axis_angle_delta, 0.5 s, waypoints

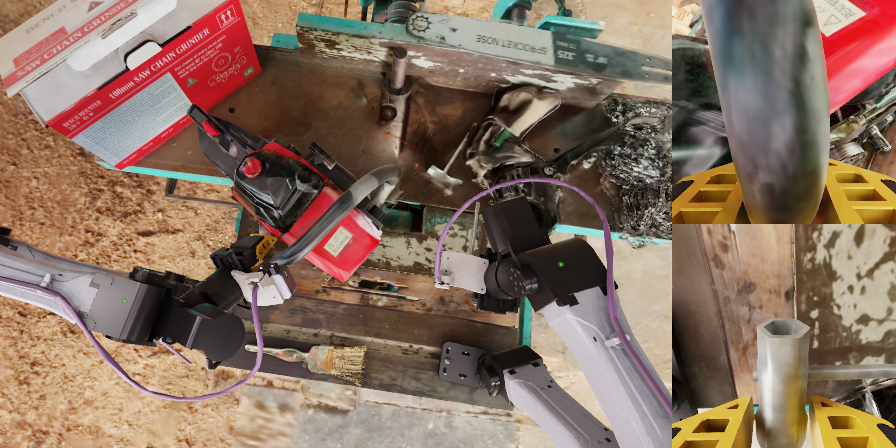R 145 -231 114, -2 -1 -100, 100 4 -2, 24. L 116 122 177, 74 -47 -47, -67 -53 -53, 23. Camera 54 7 808, 19 4 -98, 22 -98 0

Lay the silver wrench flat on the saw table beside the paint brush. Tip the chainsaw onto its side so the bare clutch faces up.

right position: -0.9 0.2 4.2; rotation: 0.04 -0.05 1.00 11.4; gripper: 0.0
left position: -6.3 -1.4 5.0; rotation: -0.94 0.31 -0.15 11.5; gripper: 0.0
